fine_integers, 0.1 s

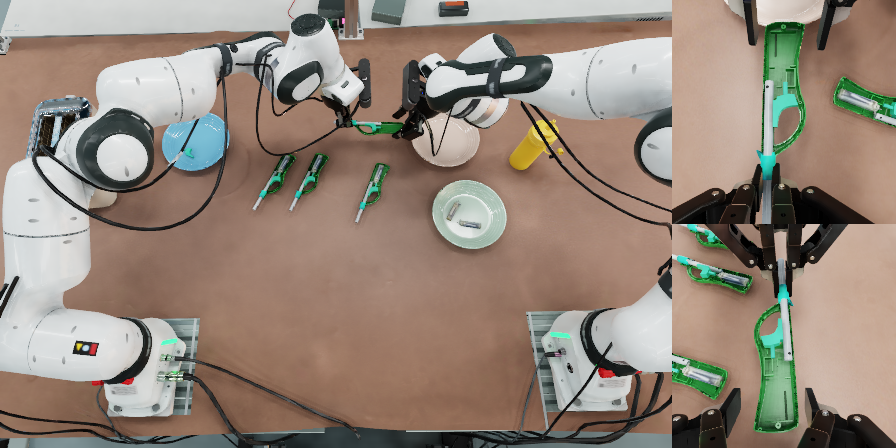R 569 -113 91, 3 53 -85, 100 -9 -2, 61. L 589 19 88, -1 -24 -97, -100 2 0, 11. Camera -40 44 1050, 33 1 -95, -2 -100 -2
56946,-11307,9114,-19948,-18142,-5538,6138,58885,1878,8833,20719,-21060,2504,1146

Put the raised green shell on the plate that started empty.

57413,-10746,8421,-20029,-18161,-5733,6232,58891,1891,8835,20722,-21065,2504,12
